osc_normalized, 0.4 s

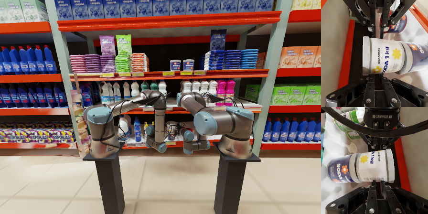R 571 -104 -233, 96 23 -18, 20 -8 98, 16. L 613 6 -227, 85 -48 -21, -19 9 -98, 15. Camera -559 14 277, 97 4 -25, 4 -100 -2

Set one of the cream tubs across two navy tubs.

[-0.123, -0.015, 0.021, -0.003, 0.013, 0.046, 0.66, -0.138, -0.007, 0.021, -0.017, 0.005, -0.012, 0.65]
